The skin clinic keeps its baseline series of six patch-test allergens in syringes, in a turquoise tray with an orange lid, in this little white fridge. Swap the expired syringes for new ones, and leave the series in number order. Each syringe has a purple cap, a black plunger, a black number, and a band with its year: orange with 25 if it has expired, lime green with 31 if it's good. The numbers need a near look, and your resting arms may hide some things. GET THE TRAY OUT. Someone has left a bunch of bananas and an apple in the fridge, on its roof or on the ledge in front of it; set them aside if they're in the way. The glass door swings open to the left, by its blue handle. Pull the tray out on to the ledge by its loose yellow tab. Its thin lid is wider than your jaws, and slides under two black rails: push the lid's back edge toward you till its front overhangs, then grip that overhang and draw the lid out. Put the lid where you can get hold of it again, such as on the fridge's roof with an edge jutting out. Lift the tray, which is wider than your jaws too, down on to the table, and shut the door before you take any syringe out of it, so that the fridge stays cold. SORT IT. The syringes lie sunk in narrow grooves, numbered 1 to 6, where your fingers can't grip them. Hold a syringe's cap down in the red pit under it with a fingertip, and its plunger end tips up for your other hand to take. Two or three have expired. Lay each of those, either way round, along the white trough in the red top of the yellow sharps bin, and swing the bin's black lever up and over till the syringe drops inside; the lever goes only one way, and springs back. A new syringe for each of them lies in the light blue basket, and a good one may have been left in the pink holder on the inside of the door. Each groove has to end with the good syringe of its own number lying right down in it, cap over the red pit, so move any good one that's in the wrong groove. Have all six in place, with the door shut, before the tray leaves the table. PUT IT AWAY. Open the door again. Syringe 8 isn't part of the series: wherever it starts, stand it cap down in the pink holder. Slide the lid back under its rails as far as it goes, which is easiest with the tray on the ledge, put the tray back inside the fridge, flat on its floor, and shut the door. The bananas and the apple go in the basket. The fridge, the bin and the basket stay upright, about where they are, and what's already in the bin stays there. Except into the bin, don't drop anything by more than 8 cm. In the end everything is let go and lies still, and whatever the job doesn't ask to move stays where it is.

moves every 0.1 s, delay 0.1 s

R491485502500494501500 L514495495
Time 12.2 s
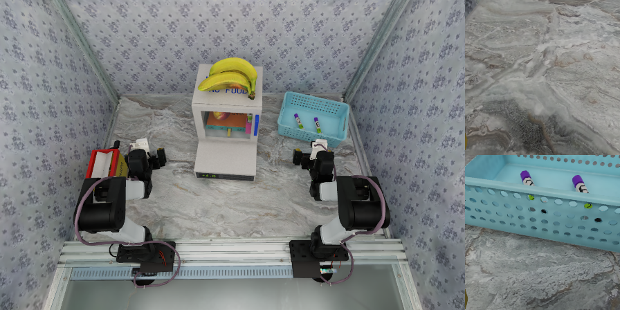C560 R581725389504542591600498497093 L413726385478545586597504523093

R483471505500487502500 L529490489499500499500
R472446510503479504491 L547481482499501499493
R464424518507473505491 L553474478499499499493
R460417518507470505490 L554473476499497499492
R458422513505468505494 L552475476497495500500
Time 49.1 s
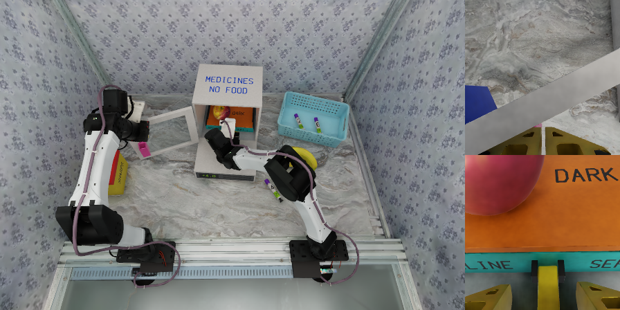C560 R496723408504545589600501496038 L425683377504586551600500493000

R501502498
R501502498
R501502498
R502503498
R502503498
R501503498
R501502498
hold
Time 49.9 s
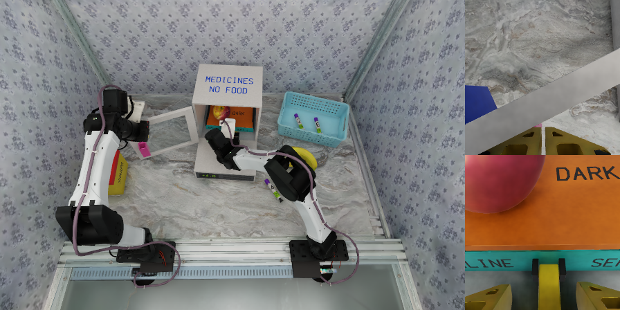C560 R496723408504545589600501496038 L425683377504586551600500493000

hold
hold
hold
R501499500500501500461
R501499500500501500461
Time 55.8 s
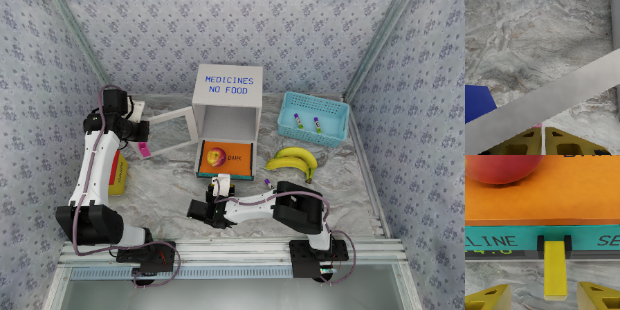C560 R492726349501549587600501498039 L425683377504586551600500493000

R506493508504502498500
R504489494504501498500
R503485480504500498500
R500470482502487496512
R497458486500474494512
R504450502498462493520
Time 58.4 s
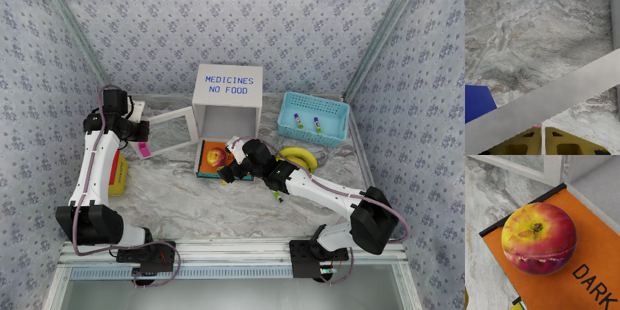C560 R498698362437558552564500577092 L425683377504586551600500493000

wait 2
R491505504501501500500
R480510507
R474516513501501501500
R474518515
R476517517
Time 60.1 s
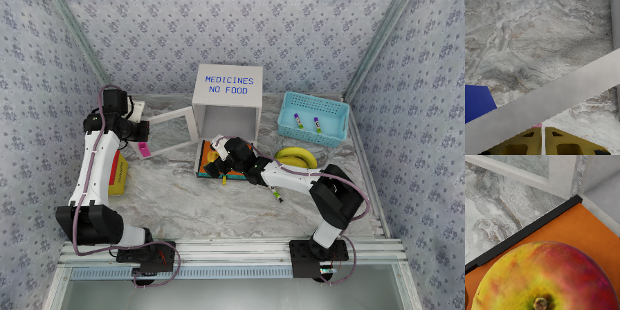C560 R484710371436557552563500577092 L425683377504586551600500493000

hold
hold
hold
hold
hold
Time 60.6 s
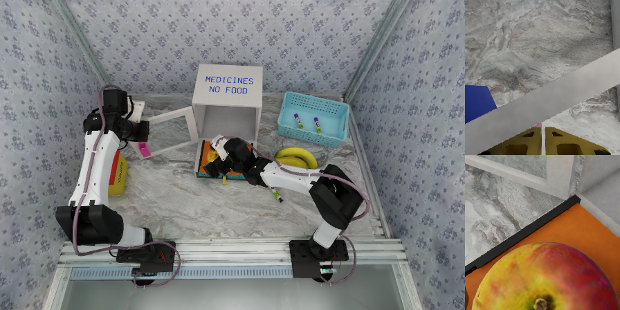C560 R484710371437557553565500576092 L425683377504586551600500493000

R500501499499500499460
R500501499499500499460
R500501499499500499476
R500501499499500499483
R501501499499500499484
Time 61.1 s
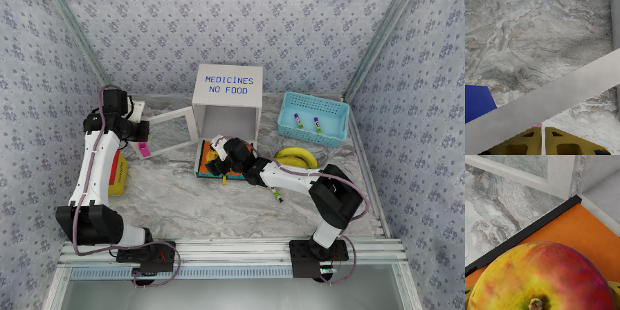C560 R484710371437557553565500576067 L425683377504586551600500493000

R501501499499500499484
R504493498
R506483498498501498490
R529477500497511498490
R552473503496521499490
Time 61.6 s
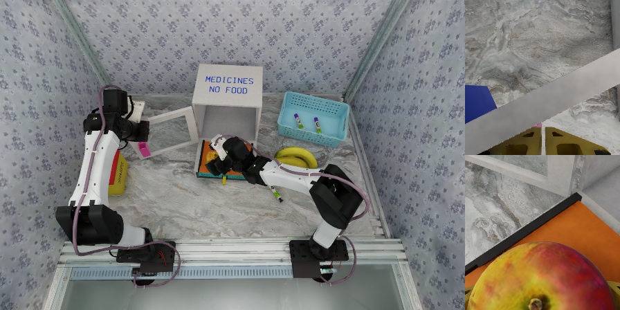C560 R485709371439560552566500575067 L425683377504586551600500493000

R574472506497528500490
R587476509497532500490
R595492516496534498490
R595503519495535497490
R593509523495534497490
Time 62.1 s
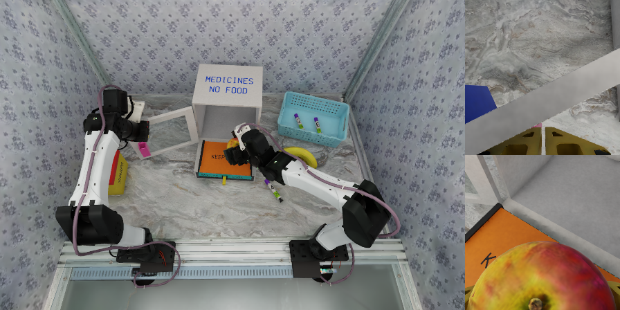C560 R514697379463559572590503543067 L425683377504586551600500493000

R591510525495534497490
R590508527497534498490
R588507528498533498490
R586505529499533498490
R584505531499533499490
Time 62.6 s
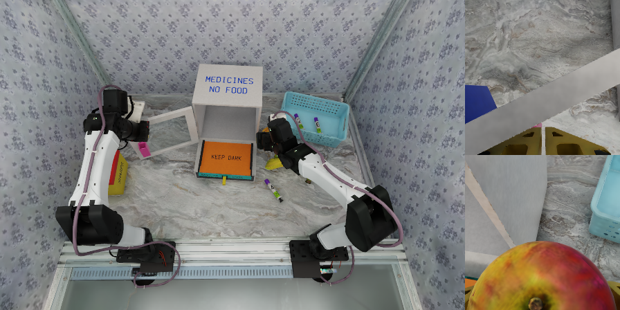C560 R543698391494562579600503506067 L425683377504586551600500493000

R582505533499533499490
R581503534499533499490
R581502534500533499490
R580502534500534499490
R579505534500534498490
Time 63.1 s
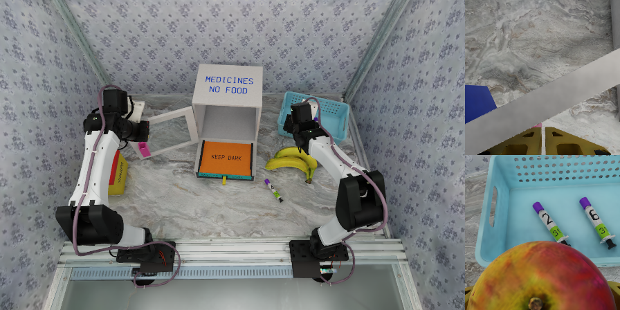C560 R573700408527562574593503464067 L425683377504586551600500493000

R578508533499534498490
R576511534499535497490
R575513533499535497490
R568517534499533496490
R563520532497531496490
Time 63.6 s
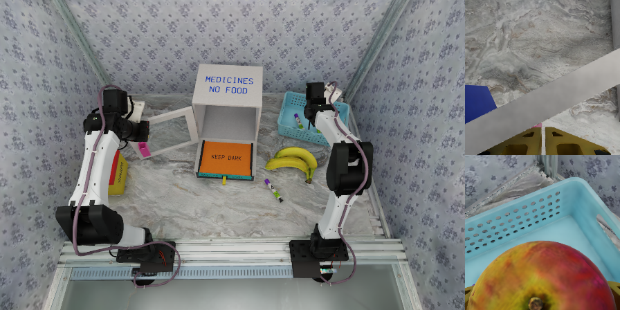C560 R600704431557560557569504428067 L425683377504586551600500493000

R554520528498526496490
R547520524498522496490
R536524510497517497490
R527528501496513497490
R519533492495509497490
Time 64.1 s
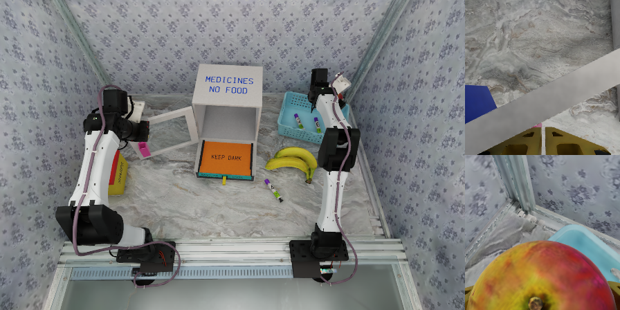C560 R611711444568557546553506415067 L425683377504586551600500493000

R516534492496506497490
R514535492497505498490
R514540492497504498490
R514545491496504498490
R513548490495504498490
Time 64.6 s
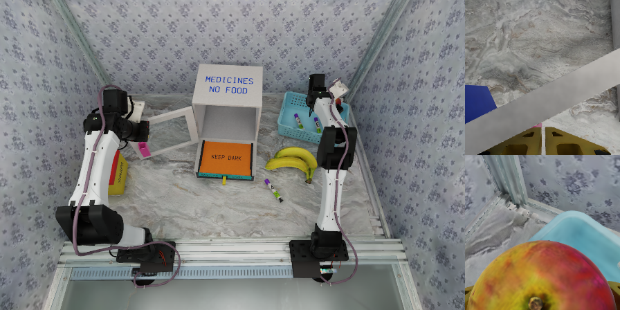C560 R611719444569557545552505415067 L425683377504586551600500493000

R513543490495504498490
R513536490496504498490
R513529490497504498490
R513525490497504498490
R513524490496504497490
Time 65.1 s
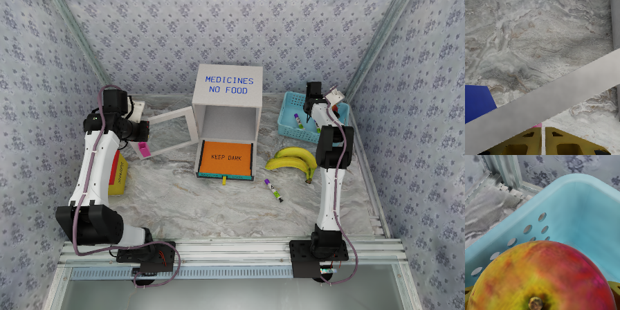C560 R611727444569558544552505414067 L425683377504586551600500493000

R513526489496503497490
R513525487495503498490
R513522487495503498490
R513517488495503498490
R513517489495503498490
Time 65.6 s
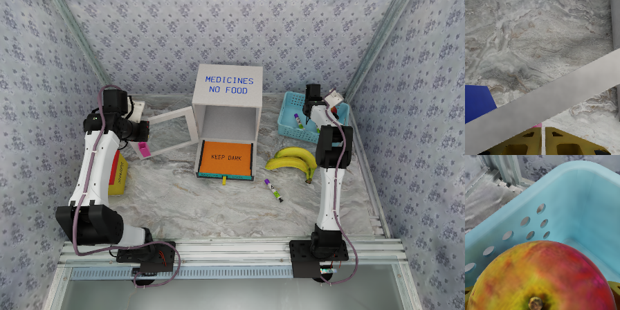C560 R611730444569557545551505414067 L425683377504586551600500493000

R513517488495503498490
R513517488495503498490
R511516489495503498490
R508511492496502498490
R503505496
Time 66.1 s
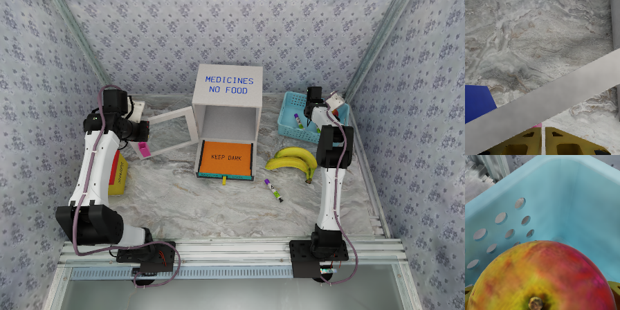C560 R615734441571558541549501413067 L425683377504586551600500493000

hold
hold
hold
hold
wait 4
R499499499499500500516 L505500489
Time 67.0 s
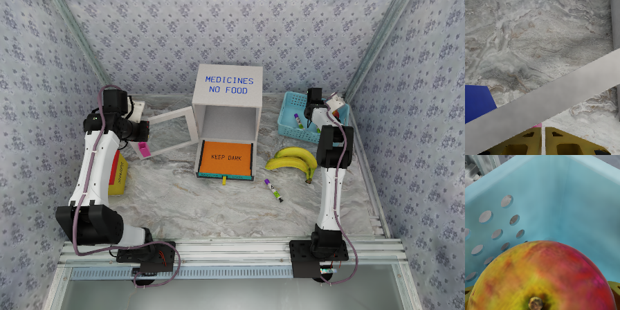C560 R615734441571557540548501412067 L425683377504586551600500493000

R499499499499500500516 L510501478499499500500
R500499499499500500513 L529503479501497499500
L546502485504494499500
L562506496505495498500
L565508506507493499500
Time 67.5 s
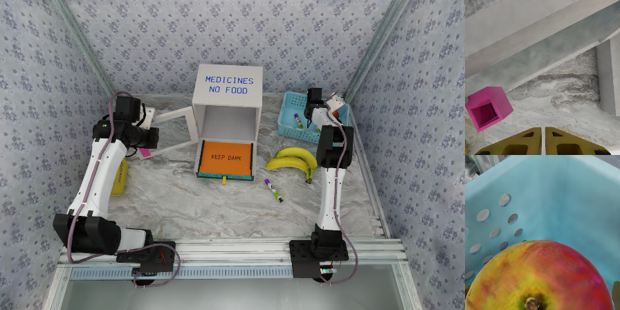C560 R615734441571558540548500412082 L439686370507587549599498489000

R496485496 L565512514509493499500
R493471493498500500500 L566517518509493498500
R490453492500500500500 L564527519508493498500
R486433495504500499500 L563530519509494498500
R481417493507495496500 L557530517509495499500
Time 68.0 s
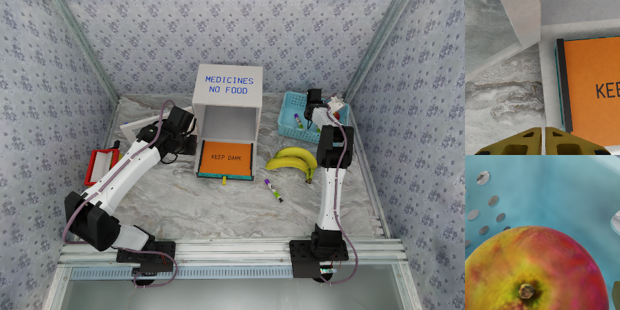C560 R614734436571561534549492413082 L468695372509586551599498486000

R477410489508490494500 L553529516509495499500
R473420469505481488500 L544525515508495499500
R471435455502474483500 L538522513508496499500
R468448446499468479493 L528516511507496499500
R466448450500464477493 L522512509506497499500
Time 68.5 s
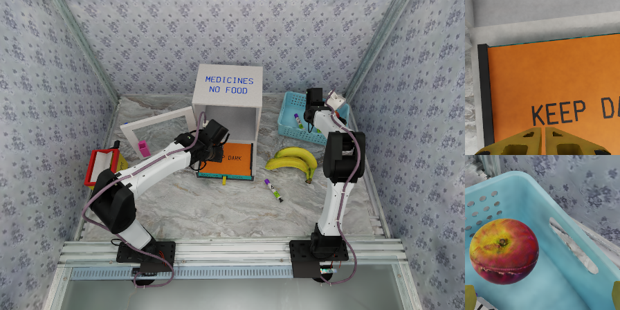C560 R606714417569555547566479427080 L486707374509584553599499484000

R461448453503464477493 L513506508505496499500
R456451454504464479500 L508502508505497500500
R449457458505465480495 L505499507505497500500
R444464458505465481500 L504498507505497500500
R439471459505467480495 L504498506505497500500
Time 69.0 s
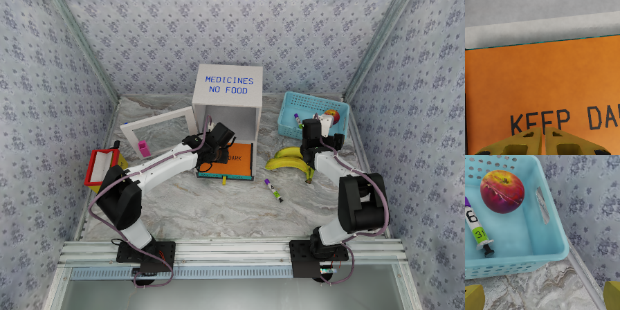C560 R589704388555541573581451467069 L488709375509584554599499486000

R438476459505470480500 L504499506505498500500
R436479460506474480495 L504499505504498500500
R437481459507477480500 L502500504
R438485457507479480495
R440487455506481479500
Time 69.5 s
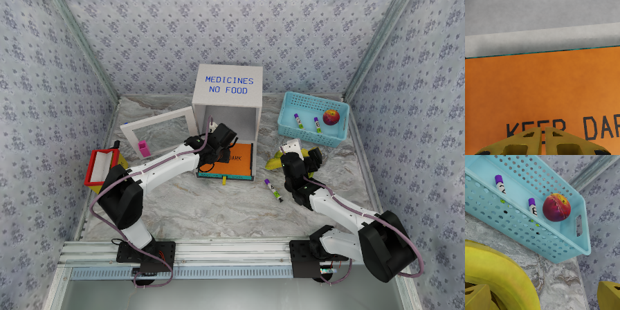C560 R561703369529528591570428500062 L489709376508582557599500488000

R441490454505482478494
R442494453503482477500
R441497453503482476495
R437496456503483477500
R433493462505483480495
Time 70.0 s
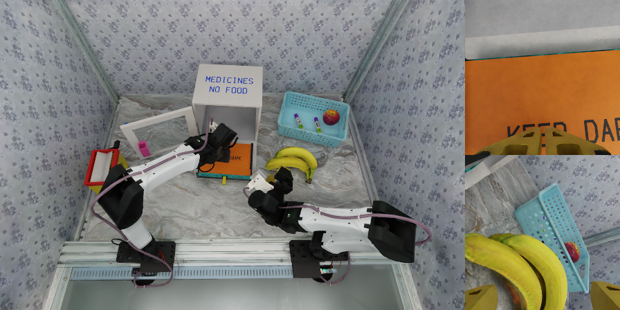C560 R532704349505521598536408518054 L489709377507581558599500488000

R433495467505484482500
R433500476508484484495
R428501483510484486500
R423505495513483491495
R419507502514482496500
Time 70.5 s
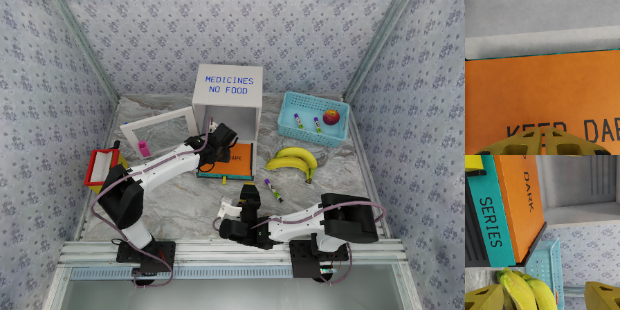C560 R507710340488514598504401515046 L489709377507581558599500488000

R421510509514481499495
R418516513515479499500
R425514521513479501500
R432505529511481506500
R451489534509485511500
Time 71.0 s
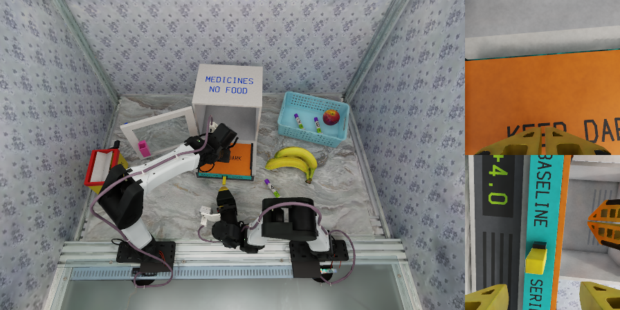C560 R489724344477509597488401506043 L489709377507581558599500488000

R470475531507489513500
R480470522505491514500
R483476516504492512500
R483481509503492510500
R483483504503493510500
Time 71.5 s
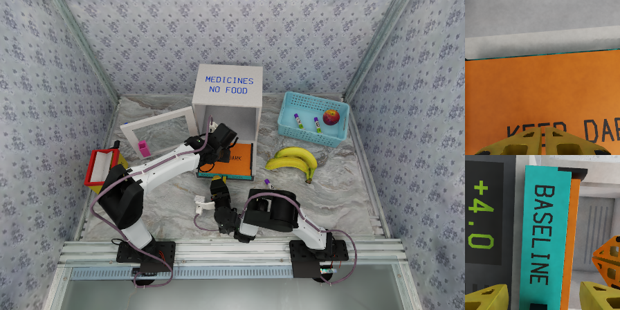C560 R486722354474504597491400502043 L489709377507581558599500488000

R484484501502493510500
R484485501502494510500
R485486501502494509500
R485486501502494509500
R488489501502495508500
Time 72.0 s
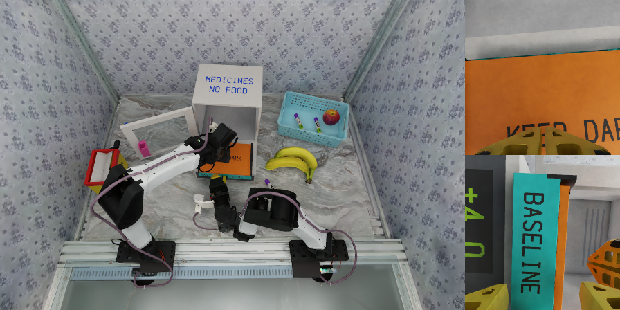C560 R484720354472502596495400501043 L489709377507581558599500488000

R493493500501496505500
R496497500500498503500
hold
hold
hold
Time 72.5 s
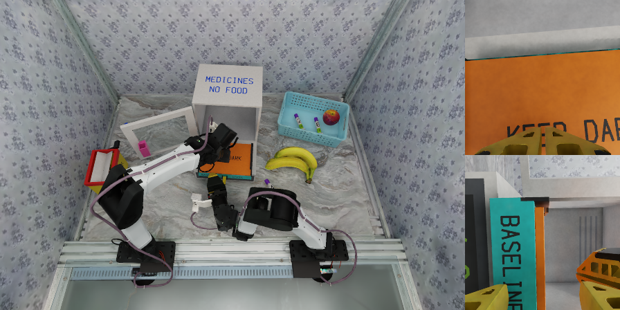C560 R482718354468500595500400500043 L489709377507581558599500488000

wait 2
L506504510
L512509520500502500500
L517511530
L520507538502503498500
L519499544504502497500
